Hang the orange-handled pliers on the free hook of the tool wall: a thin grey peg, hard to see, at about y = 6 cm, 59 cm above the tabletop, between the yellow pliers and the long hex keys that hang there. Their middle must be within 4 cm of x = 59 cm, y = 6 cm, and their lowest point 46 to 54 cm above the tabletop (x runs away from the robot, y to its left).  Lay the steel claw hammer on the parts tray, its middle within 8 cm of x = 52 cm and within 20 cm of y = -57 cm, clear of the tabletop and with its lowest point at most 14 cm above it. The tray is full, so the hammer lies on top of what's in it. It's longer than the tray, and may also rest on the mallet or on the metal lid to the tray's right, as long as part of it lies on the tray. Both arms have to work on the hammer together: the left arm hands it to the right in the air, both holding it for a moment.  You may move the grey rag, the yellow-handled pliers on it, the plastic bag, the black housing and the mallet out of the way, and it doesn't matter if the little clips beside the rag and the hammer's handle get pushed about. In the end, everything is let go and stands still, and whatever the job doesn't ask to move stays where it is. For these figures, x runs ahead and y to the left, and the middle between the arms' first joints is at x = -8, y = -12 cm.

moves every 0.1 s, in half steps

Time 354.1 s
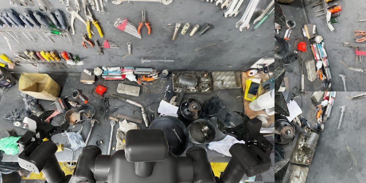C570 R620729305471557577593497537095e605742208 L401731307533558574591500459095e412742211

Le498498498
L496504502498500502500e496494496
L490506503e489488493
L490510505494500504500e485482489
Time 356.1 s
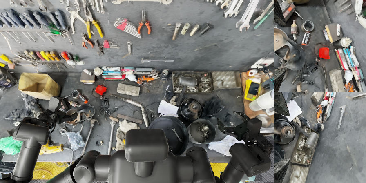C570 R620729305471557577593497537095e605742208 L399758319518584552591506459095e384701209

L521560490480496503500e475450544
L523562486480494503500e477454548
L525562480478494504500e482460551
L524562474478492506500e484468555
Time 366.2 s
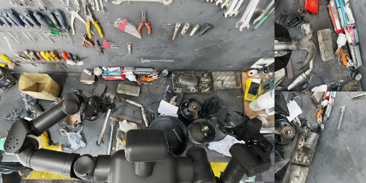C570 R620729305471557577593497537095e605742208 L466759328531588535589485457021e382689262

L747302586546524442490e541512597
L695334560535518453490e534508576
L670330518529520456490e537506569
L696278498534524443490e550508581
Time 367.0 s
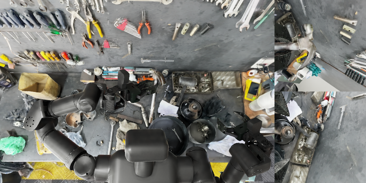C570 R620729305471557577593497537095e605742208 L531691332584533544554460426021e396691287

L531438484507506485490e513500515
L506480502502500494490
L500486506
L500486506
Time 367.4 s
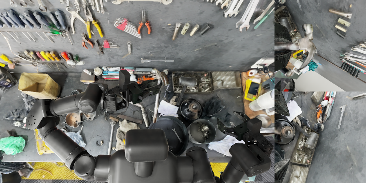C570 R620729305471557577593497537095e605742208 L533687330585530543552459425021e397692288

L502486504
L502484504
L500490502
L500494502
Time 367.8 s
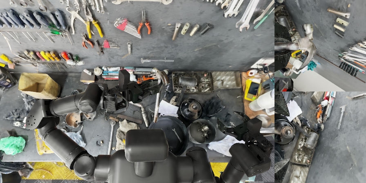C570 R620729305471557577593497537095e605742208 L533686330586529543552458425021e397692288

L500496502
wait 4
R498500502e502500502
R491498509500494500500e506498504
R479496518502488500500e511496509
R470494528504484500500e517494513
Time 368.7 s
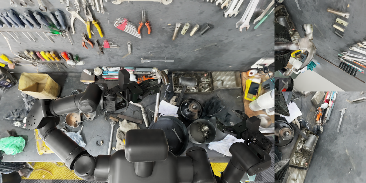C570 R617728307467557576591497542095e607741209 L533686331586528543552458425021e397692288

R460492535504480502500e521492516
R451488538504476502500e528488522
R441484540504472502500e532486526
R431482541506468504500e536482529
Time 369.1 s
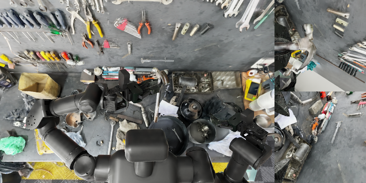C570 R605726315453553570582497558095e612739214 L533686331586529543552458425021e397692288

R423480542506466504500e536478529
R417478538504466506500e539476533
R408474533505466508500e541472535
R406472525505466510500e539470535
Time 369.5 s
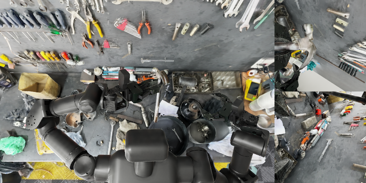C570 R587721322434547558565498576095e620734220 L533686331586529543552458425021e397692288

R403470517505466512500e539466535
R405468511503466514500e539462535
R406466503499468514500e539458537
R410462497495472516500e537456539
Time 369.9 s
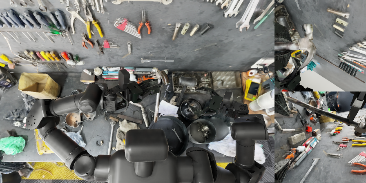C570 R567714323417538541546504589095e627726227 L533686331586528543552458425021e397692288

R415460494495476516500e535454536
R423460494493480519500e530454532
R431460491489482519500e528452532
R439458492485486519500e526452530
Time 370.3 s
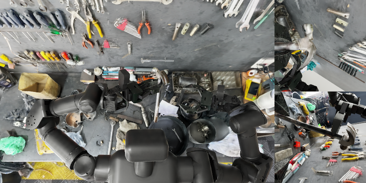C570 R550705321407527526531516594095e633717233 L533686331586528543552458425021e397692288

R448458496483490519500e524450528
R456460499483494517500e520452523
R464464505483498515500e518454521
R471466508483500515500e515456519
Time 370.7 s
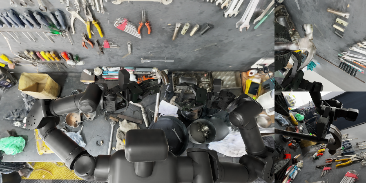C570 R541696321403516520525531592095e637708238 L533686331586528543552458425021e397692288

R479470512481502513500e513458517
R485474513481504511500e511462515
R487478515485504509500e509466513
R491484515486504507500e507472512
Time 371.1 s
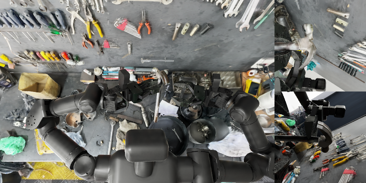C570 R538691323403510521523544587095e639701240 L533686331586528543552458425021e397692288

R495488514488504505500e505476510
R497490512492504505500e502482506
R498494506e502490504
Re500496502
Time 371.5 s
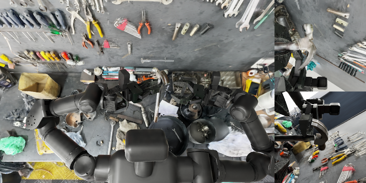C570 R537689325403509523524549584095e640698241 L533686331586528543552458425021e397692288

hold
hold
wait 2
R492500503498500500460
R484502505500500500460
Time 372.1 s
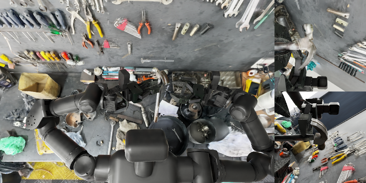C570 R537689326403508523524549584091e640697241 L533686331586528543552458425021e397692288

R482504503500500498460
R482504501500498498472
R484502501500498500488
R484504501
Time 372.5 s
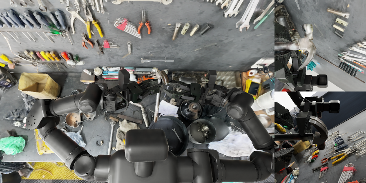C570 R533689327403509523524549584049e640693243 L533686331586528543552458425021e397692288

R488502499
R490502499
R488500501
R488502499
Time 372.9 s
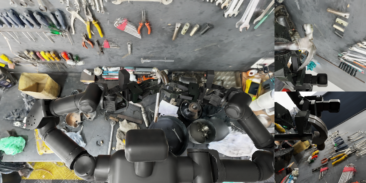C570 R532689327403508523524549584049e641690243 L533686331586528543552458425021e397692288

R490502499
R492500499
R492500499
R492500499
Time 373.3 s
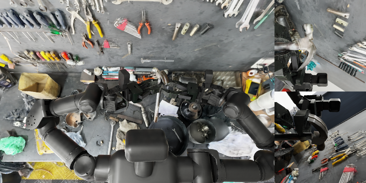C570 R530690328403509523524549584049e641686244 L533686331586528543552458425021e397692288

R492502499
R492502499
R494502496
R494502496
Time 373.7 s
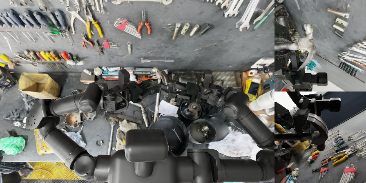C570 R529690328403509523524549584049e641683244 L533686331586528543552458425021e397692288

R494500498
R494502498
R494502498
R494504498
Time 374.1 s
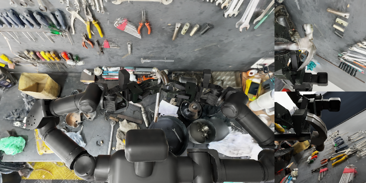C570 R528689328403509523524549584049e641680245 L533686331586528543552458425021e397692288

R494504496
R492504497
R494502498
R498504496
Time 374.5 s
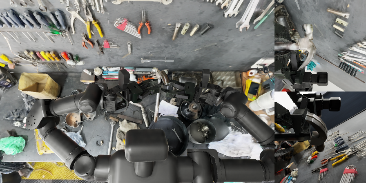C570 R527690328403509523524549584049e640677245 L533686331586528543552458425021e397692288

R498504496
R498500498
hold
hold
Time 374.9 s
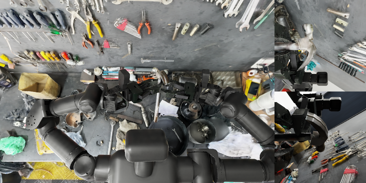C570 R527690328403509523524549584049e640677245 L533686331586528543552458425021e397692288

hold
hold
R500500500500500500460
R500500500500500500460
R500500500500500500460
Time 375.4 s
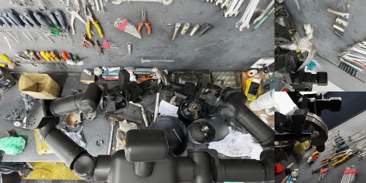C570 R527690328403509522524549584020e640677245 L533686331586528543552458425021e397692288

R500500500500500500479
R500502500500500500483
R500500500500500500483
R500500500500500500483
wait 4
L500500500500500500525
L500500500500500500525
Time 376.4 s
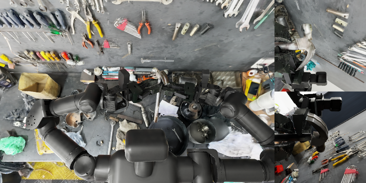C570 R527690328403509522524549584018e640677245 L533685331586528543552458425022e397692288

L500502498500500502522
R500486502 L500514498498500504510
R500486502 L500514498
R500488502 L500510500
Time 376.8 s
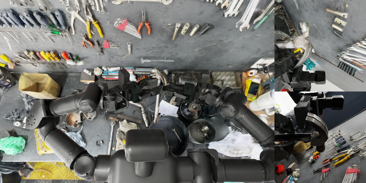C570 R527691328403510522524550583018e640677245 L533684331586528544552459425044e398691288

R500492502 L500508500
L500506500
hold
hold
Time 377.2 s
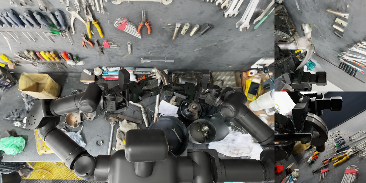C570 R527690328403509522524549584018e640677245 L533685331585529544552459425045e397691288

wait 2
L488496497e489498489
L459486487e465488460
L430472473e443478428
L419466464e435472409
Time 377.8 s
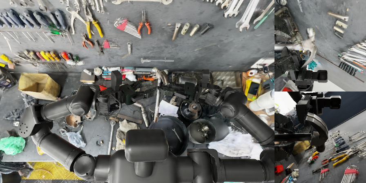C570 R527690328403509522524549584018e640677245 L526684328586529543552458426045e392689281

L429470463e445474410
L452480473e465482434
L479490488e486492469
L496496496
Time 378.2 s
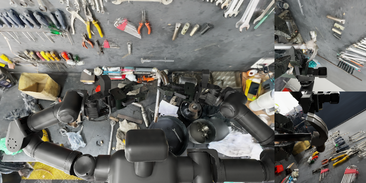C570 R527690328403509522524549584018e640677245 L516680322585529544552459425045e384685269

hold
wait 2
R502500502e500504500
R507502510504502498490e500506498
R515508517508504495490e502510498
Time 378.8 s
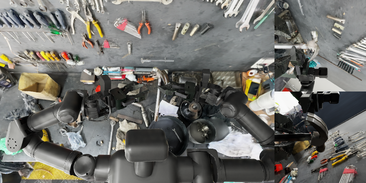C570 R528690329403509523525547585018e640678245 L516680322585529544552459425045e384685269

R524510528512506495490e502512496
R533506538516508495490e502514498
R541506545518510493490e502518498
R548510551519510491490e502518498
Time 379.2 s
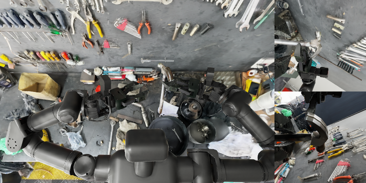C570 R535692337405511530532536588018e641681245 L516680322585529544552459425045e384685269

R554512556521512490490e500518498
R563522562523514488490e500526498
R569522565525514486490e500532500
R573524567525514482490e498530502
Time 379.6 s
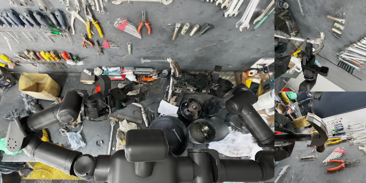C570 R548697349410515540542517589018e641686244 L516680322585529544552459425045e384685269

R577520569527514480490e498532504
R583524568526516478490e496534504
R587534568524516476490e496534504
R589544566522514474490e495536508
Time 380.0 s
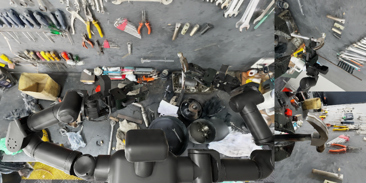C570 R565704362417523551551493586018e640692245 L516680322585529544552459425045e384685269

R589552564520514472490e493536511
R589556562520514470490e493536511
R590562558516514469490e491536513
R590570552514512467490e489536515
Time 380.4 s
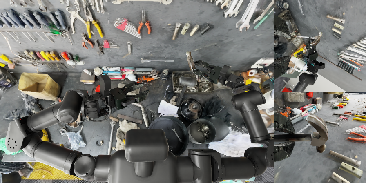C570 R584718374429534561553470579018e638700248 L516680322585529544552459425045e384685269

R588572548511512465490e489536517
R583578544507510463490e487534519
R581582540503508464490e486532523
R579584536501508464490e486530523
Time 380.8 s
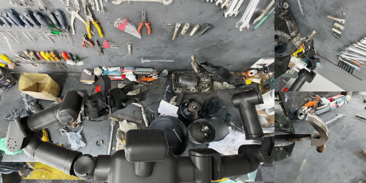C570 R601737381444550566547453575018e636706252 L516680322585529544552459425045e384685269

R577584532501508462490e484528523
R570584525499504462490e484528523
R566584519495502464490e482526525
R563580517493504464490e482522527
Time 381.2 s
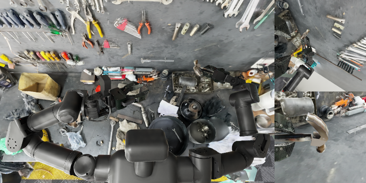C570 R614754384459564565535445576018e633711256 L516680322585529544552459425045e384685269

R561576514493502464490e482520527
R557570510492500467490e482518527
R555566508490502469490e482516525
R551558506492500469490e484514523
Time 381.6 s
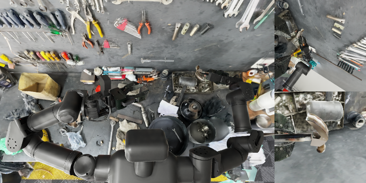C570 R627772385478579558518445581018e629715262 L516680322585529544552459425045e384685269

R544550505492498471490e486512521
R542544501492500473490e486510521
R538536501492500477490e487508517
R532530502493500480490e487506517
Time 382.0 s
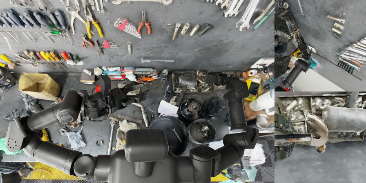C570 R635783383492586551507449586018e626718265 L516680322585529544552459425045e384685269

R530522502495500482490e489504515
R524514504497500484490e493504511
R520508505499500488490e494502506
R514502505502502494490e498500504
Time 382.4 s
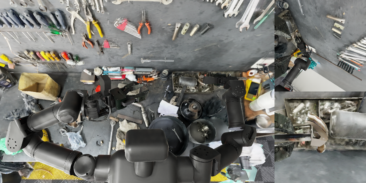C570 R638787383499588548501452588018e624718268 L516680322585529544552459425045e384685269

R510496505e500500502
R508494505
R508492505
R508494505
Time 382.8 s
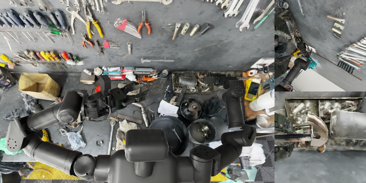C570 R638787383499588548501452588018e624718268 L516680322585529544552459425045e384685269

R510494505
R506496504
R504496502
hold
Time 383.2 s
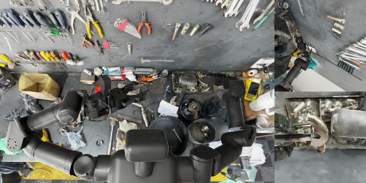C570 R639786383500587548502452587018e624718267 L516680322585529544552459425045e384685269

hold
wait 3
R500510506
R501522512
R495528514
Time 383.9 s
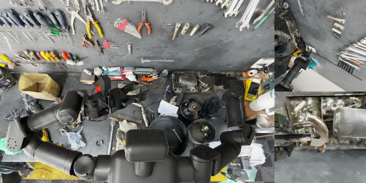C570 R640788384501587549502451587018e624719269 L516680322585529544552459425045e384685269

R493526517
R493522517
R495518514
R493516513
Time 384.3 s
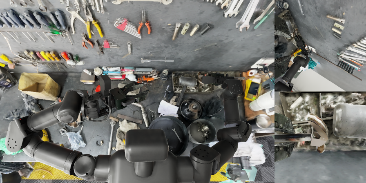C570 R640793387501587549502451587018e620720273 L516680322585529544552459425045e384685269

R495516512
R495514510
R495512508
R494510506
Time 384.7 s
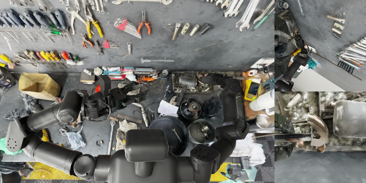C570 R639796388501587549502451587018e618720275 L516680322585529544552459425045e384685269

R494512504
R494512504
R494510504
R494508504
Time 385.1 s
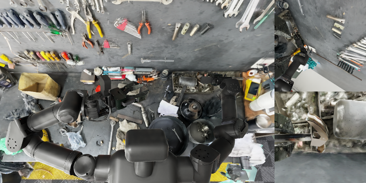C570 R639799389501587549502451587018e617720277 L516680322585529544552459425045e384685269

R496506504
R496508502
R496506502
R494506502
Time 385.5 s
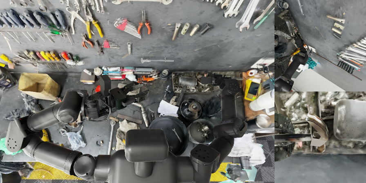C570 R640800389501587549502451587018e616720278 L516680322585529544552459425045e384685269

R494506504
R494506504
R494504502
R494504502
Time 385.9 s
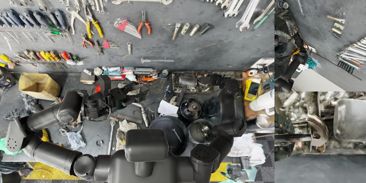C570 R639801389501587549502451587018e616720278 L516680322585529544552459425045e384685269

R494504502
R494506502
R496504504
R496504502
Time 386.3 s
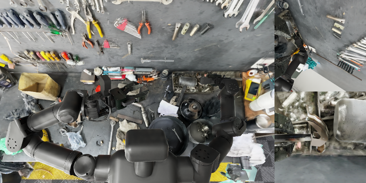C570 R639802389501587549502451587018e615720279 L516680322585529544552459425045e384685269

R496504502
R494506502
R494506502
R494504500
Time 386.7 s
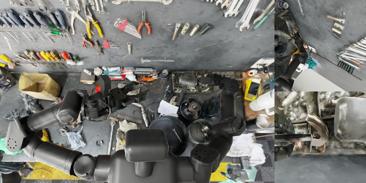C570 R640802390501587549502451587018e615720280 L516680322585529544552459425045e384685269

R494504498
R494504498
R494504498
R494504498
R496504498
R496504500
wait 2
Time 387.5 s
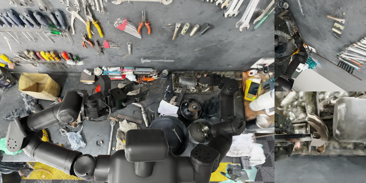C570 R639802390501587549502451587018e614720280 L516680322585529544552459425045e384685269

hold
hold
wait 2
R502500498498500500514
R502500498498500500512
